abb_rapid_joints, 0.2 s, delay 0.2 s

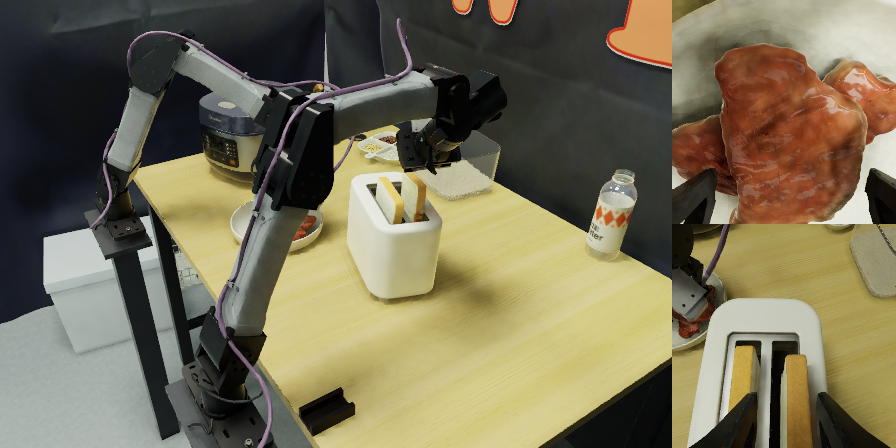R joints 3 116 117 -68 -45 -60, 448 -175 252, 23 71 -66, 95 -31 0, 31. L joints -36 118 85 -56 0 14, 312 87 40, 1 -1 -100, -76 -64 0, 79. Camera -150 -873 697, 44 72 -54, 85 -53 0
T_ROB_R: MoveAbsJ [2.7,116.3,116.5,-68.3,-44.7,-60.4], vmax, fine, tool0;
T_ROB_R: g_MoveTo 30.9;
T_ROB_L: MoveAbsJ [-36.2,118.4,85.4,-56.2,0.2,13.8], vmax, fine, tool0;
T_ROB_L: g_MoveTo 79.2;

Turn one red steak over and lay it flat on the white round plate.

T_ROB_R: MoveAbsJ [2.8,117.1,117.5,-69.0,-43.6,-60.1], vmax, fine, tool0;
T_ROB_R: g_MoveTo 32.2;
T_ROB_L: MoveAbsJ [-36.2,118.6,85.2,-55.6,0.2,13.8], vmax, fine, tool0;
T_ROB_L: g_MoveTo 80.2;
